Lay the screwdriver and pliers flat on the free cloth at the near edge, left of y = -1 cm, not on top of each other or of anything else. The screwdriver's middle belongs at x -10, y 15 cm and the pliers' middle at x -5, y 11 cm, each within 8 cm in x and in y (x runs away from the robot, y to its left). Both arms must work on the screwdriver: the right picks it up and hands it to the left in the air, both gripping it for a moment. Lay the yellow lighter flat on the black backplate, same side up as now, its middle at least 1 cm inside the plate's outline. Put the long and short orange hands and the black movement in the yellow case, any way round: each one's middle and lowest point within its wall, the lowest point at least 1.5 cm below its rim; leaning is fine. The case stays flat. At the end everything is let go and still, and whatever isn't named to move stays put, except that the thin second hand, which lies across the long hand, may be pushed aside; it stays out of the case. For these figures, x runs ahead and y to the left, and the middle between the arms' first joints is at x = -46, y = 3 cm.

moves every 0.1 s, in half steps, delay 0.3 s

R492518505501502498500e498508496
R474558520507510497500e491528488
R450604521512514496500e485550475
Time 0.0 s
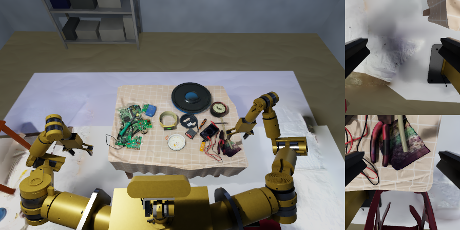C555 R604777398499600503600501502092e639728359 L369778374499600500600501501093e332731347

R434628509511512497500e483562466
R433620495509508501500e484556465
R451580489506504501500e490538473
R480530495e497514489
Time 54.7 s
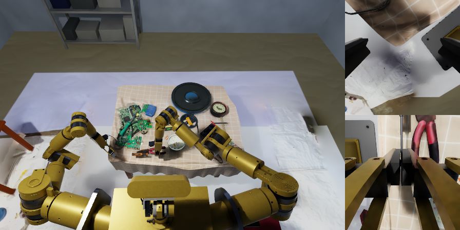C555 R478792381490600500500500600002e544714351 L411785381514599498569489428093e352732358

L609508498512556491500e559496514
L598506496511550493500e556494512
L585504495510542495500e549494511
L569502495509534496500e541494509
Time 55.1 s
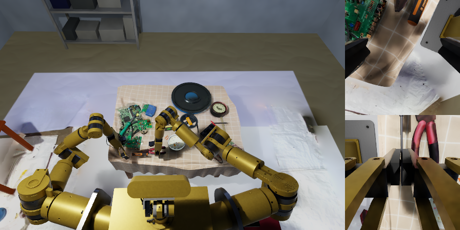C555 R478792381490600500500500600002e544714351 L435787381521598499530493405093e364732362

L551502496507526497500e529496506
L530500497504516498500e517498503
L512500500e506500501
hold
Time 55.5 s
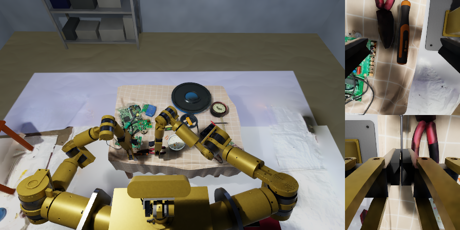C555 R478792381490600500500500600002e544714351 L450788380524597499504499400093e372731363

hold
hold
hold
L496514500e493508496
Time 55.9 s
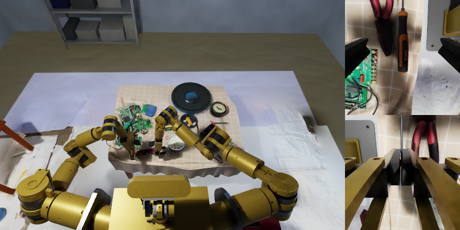C555 R478792381490600500500500600002e544714351 L451788380525597499501499400093e373731363

L487540502e480522486
L486546501e480524483
L489528498e489514491
L496508500
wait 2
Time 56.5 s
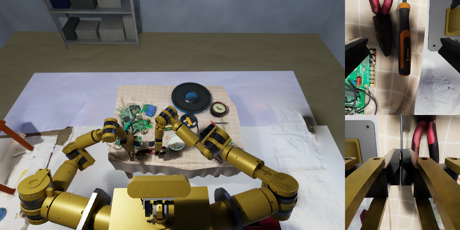C555 R478792381490600500500500600002e544714351 L450794381525597500501499400093e371734362

hold
L498500499500500500460
L500500500500502500460
L500500500500502500460
L500500500500500500460
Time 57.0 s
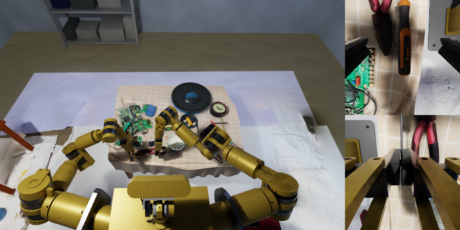C555 R478792381490600500500500600002e544714351 L450794381525597500501499400084e371734361

L500500500500500500460
L500500500500500500466
L500500500500500500482
L500500500500500500482
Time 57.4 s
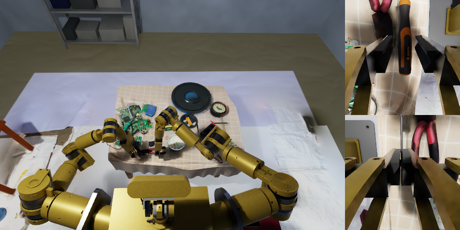C555 R478792381490600500500500600002e544714351 L450794381525597500500499400019e371734361

L500500500500500500482
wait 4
R500498500500500500519
R500498500500500500519
R500500500500500500516
hold
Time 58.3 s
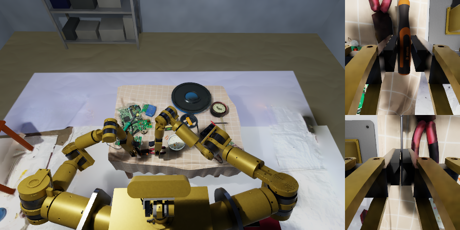C555 R478792381490600500500500600005e544714351 L450794381525597500500499400019e371734361

hold
hold
hold
R500464500
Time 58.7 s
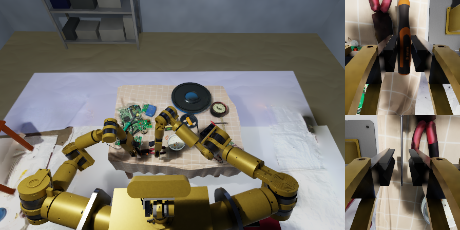C555 R478792381490600500500500600020e545713351 L450794381525597500500499400019e371734361

R500430500
R529424506500500507531
R561432507501502514531
R582446512502506513520
R581446509502506513500e584534546
R579444508502506515500e587522545
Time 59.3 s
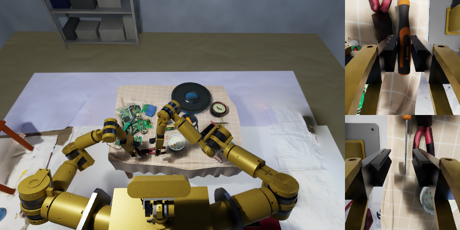C555 R483777380485599499499501600047e550714355 L450794381525597500500499400019e371734361

R587446515503504514500
R583444513502504513500
R580442511502506513500
R578440510501506514500
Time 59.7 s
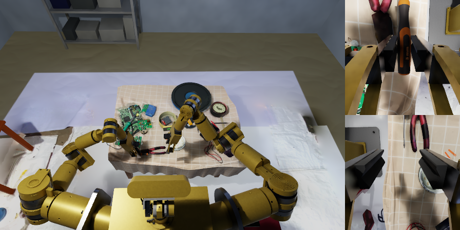C555 R499765380475597500501500600050e565721363 L450794381525597500500499400019e371734361

R578440510501506514500e579490531
R579440508501506514500e585482533
R584440511503506514500
R549466511502504508500
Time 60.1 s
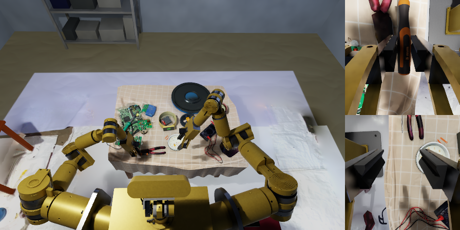C555 R515752380465594500504502600050e578721368 L450794381525597500500499400019e371734361

R514490508e520494505
hold
hold
hold
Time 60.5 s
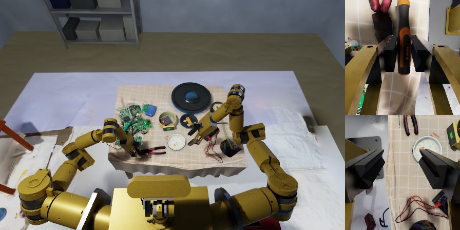C555 R525745382459591502506501600050e588719372 L450794381525597500500499400019e371734361

L485520498500500504490e494506494
L456554495500498512490e483518485
L449562492501498514490e481522481
L471534494500500507490e490512489
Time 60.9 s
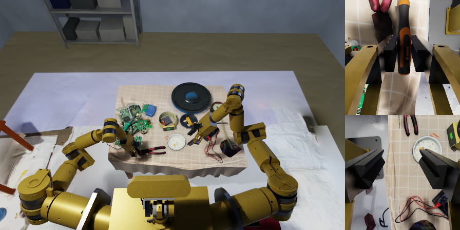C555 R525745382459591502506501600050e589719372 L449795381524597500500500400019e370735361

L492510498
hold
hold
hold
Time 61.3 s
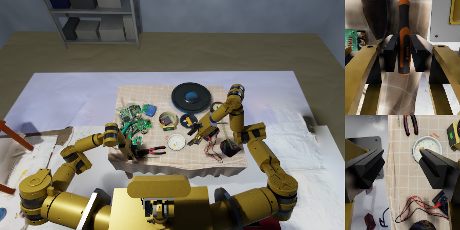C555 R525745382459591502506501600050e589719372 L442803380518598500501500400019e368737359

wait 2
L500504500
hold
L500504500
L500504500
L500504500
L500504500
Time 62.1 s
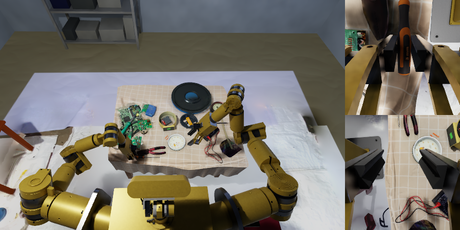C555 R525745382459591502506501600050e589719372 L443804380518598500501500400019e368738359

L500506500
L498504499
L498504499
L500504500
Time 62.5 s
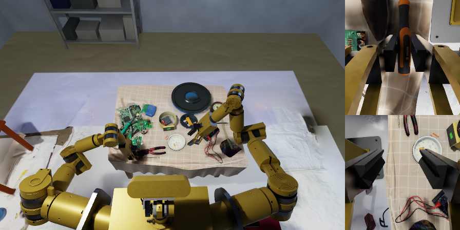C555 R525745382459591502506501600050e589719372 L443804380518598500501500400019e368738358

L500504500
L500504500
L500506500
L500504500
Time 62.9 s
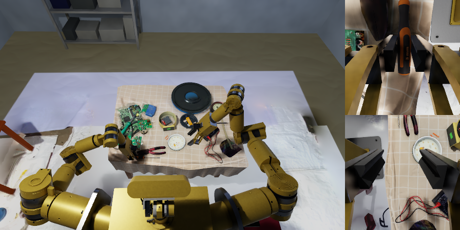C555 R525745382459591502506501600050e589719372 L443805380518598500501500400019e368738358

L498504499
L498504499
L500500500
hold
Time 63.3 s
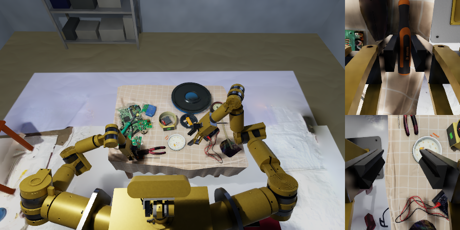C555 R525745382459591502506501600050e589719372 L443806380518598500501500400019e368738358

hold
hold
L498502499500500500514
L500502500500500500512
L500500500500500500510
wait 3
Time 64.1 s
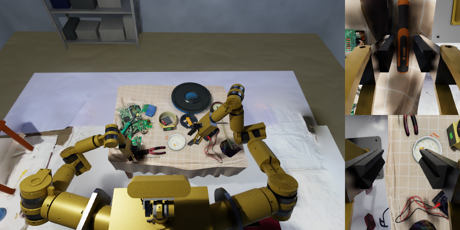C555 R525745382459591502506501600050e589719372 L443806381518598501501501400029e368739358

hold
L500470500
L500440500
L524436522502486497494
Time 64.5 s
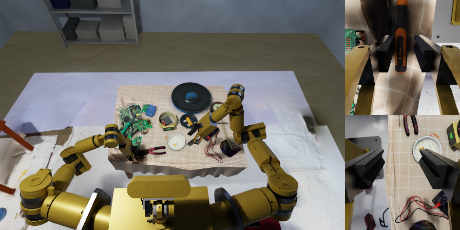C555 R525745382459591502506501600050e589719372 L443806381518598501501501400029e368738358

L546446540504472493494
L552450541504470493500
L552450541504470493500
L532468524503484495500
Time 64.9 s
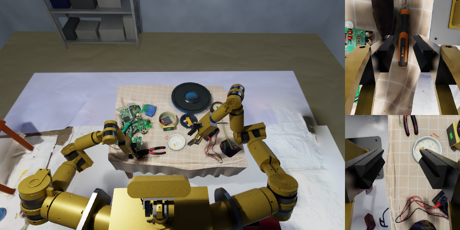C555 R525745382459591502506501600050e589719372 L446796383519598503512500401024e371734361

L511488504
hold
hold
L507502504498498499500e504498500
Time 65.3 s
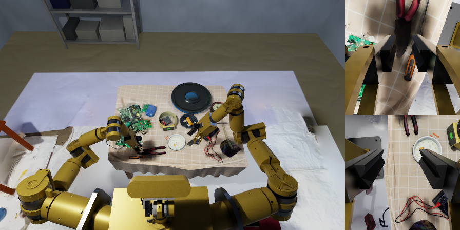C555 R525745382459591502506501600050e589719372 L453789389522597507525502403024e377731364

L529508513497490498500e520494502
L554516523495480497500e536490506
L578520533494474494500e554484504
L589522546497468493500e565480504
L594526557499464495500e576476501
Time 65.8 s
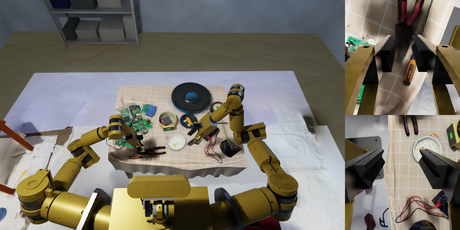C555 R525745382459591502506501600050e589719372 L458791391523597506533498406024e382730364

L594526566500462496500e583470498
L585522572503460495500e582468496
L573514577506462494500e578468491
L559508573508468495500e570470488
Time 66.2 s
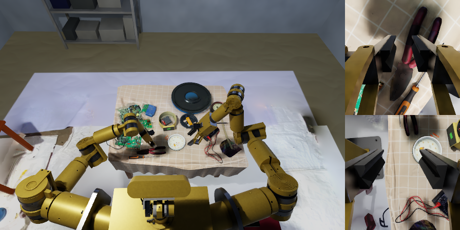C555 R525745382459591502506501600050e589719372 L477797403525596511557494418024e395725364

L547500566509472496500e559472487
L532496552509478496500e547478488
L519496530505488499500e526488492
L507500511e514494497
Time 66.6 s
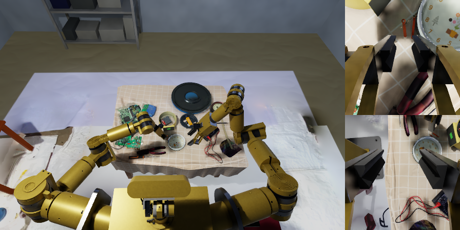C555 R525745382459591502506501600050e589719372 L490799419525594522576495436024e408720363

L503498502
hold
hold
hold
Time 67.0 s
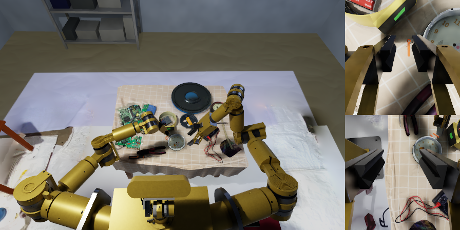C555 R525745382459591502506501600050e589719372 L492799423524593526580497440024e413718362

L500500500500500500489
L500500500500500500489
L500500500500500500493
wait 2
Le494494506
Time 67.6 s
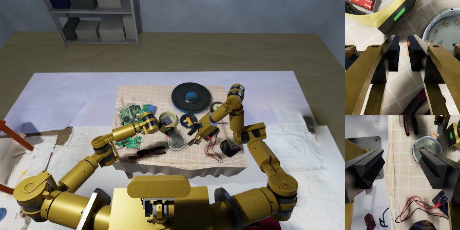C555 R525745382459591502506501600050e589719372 L492799423524593526580497440012e413717362

Le492494505
L498498503
hold
hold
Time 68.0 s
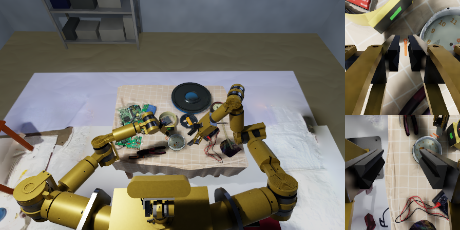C555 R525745382459591502506501600050e589719372 L493799422524594526579496439012e413717362

L501512494e501504498
L502534485496500502500e511510490
L502542480e517512487
L503522488e510506492
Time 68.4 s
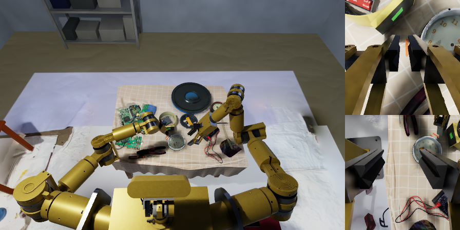C555 R525745382459591502506501600050e589719372 L493799423524593526580496440012e413717362

L501506494
hold
hold
hold
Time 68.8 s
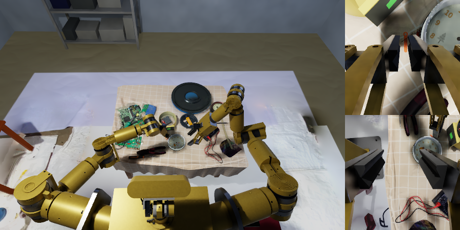C555 R525745382459591502506501600050e589719372 L492804420523594524580496440012e414719360

L502502501499498502500
L502504501
hold
L500504500
L500504500
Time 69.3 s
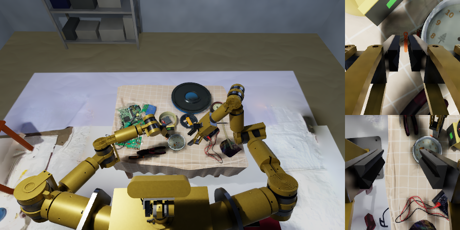C555 R525745382459591502506501600050e589719372 L493805421522594525580497440012e415719360

L498504499
L497506501e494490506
L499506502e495488509
L500500500
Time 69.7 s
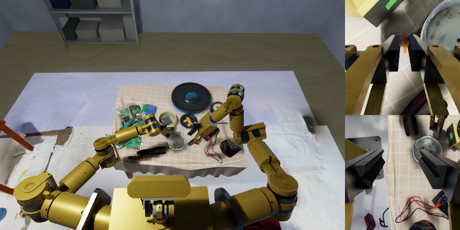C555 R525745382459591502506501600050e589719372 L493805421522594525580497440012e415718360

L500500500
hold
hold
hold
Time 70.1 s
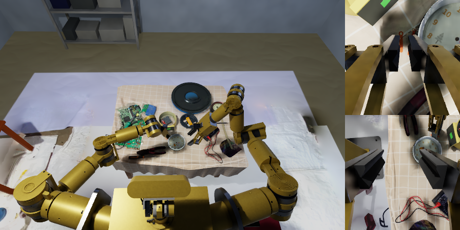C555 R525745382459591502506501600050e589719372 L494805420522594524580497440012e415717361

L499502502
L500504500
hold
hold
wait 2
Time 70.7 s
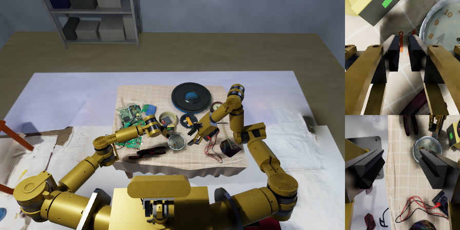C555 R525745382459591502506501600050e589719372 L493806420522594525580497440012e415717361

Le494492506
Le494492506
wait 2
L500500500500500500495
L500500500500500500495
hold
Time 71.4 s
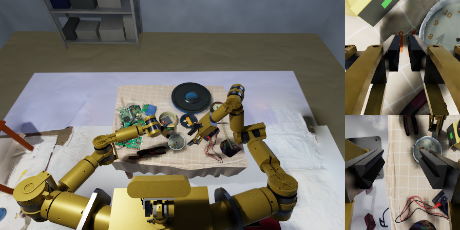C555 R525745382459591502506501600050e589719372 L494806420522594525580497440012e415716361

hold
hold
hold
hold
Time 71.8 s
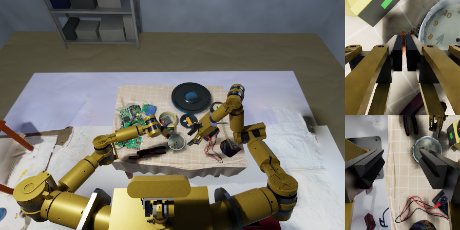C555 R525745382459591502506501600050e589719372 L494806420522594525580497440005e415716361

hold
L500496500
L500492500
L500494500501500498513
L500496500501502498513
L497500501500502500510
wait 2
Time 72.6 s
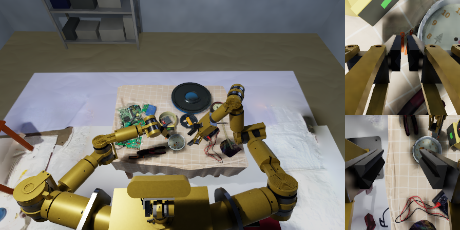C555 R525745382459591502506501600050e589719372 L493805420523594525580497440016e414716362

hold
hold
L500500500500500500495
L500500500500500500495
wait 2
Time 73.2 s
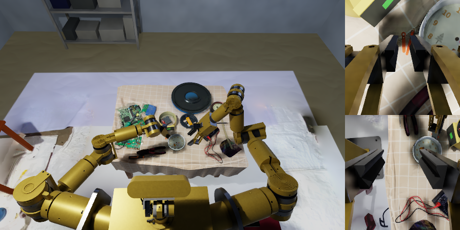C555 R525745382459591502506501600050e589719372 L493805420523594525580497439017e413716362

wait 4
L499500502
L498500503500498500500
L497502501
hold
L500504500
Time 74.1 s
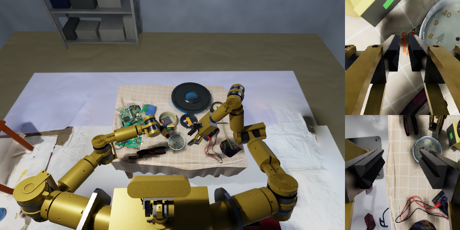C555 R525745382459591502506501600050e589719372 L493805420522594525580497440013e413716362

L500504500
L500504500
L500504500e500490504
L500504500e497488505
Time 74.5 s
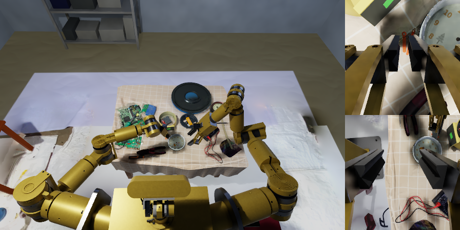C555 R525745382459591502506501600050e589719372 L493805420523594525580496440013e413716362

L500500500
L500500500
L499498502
L498496499
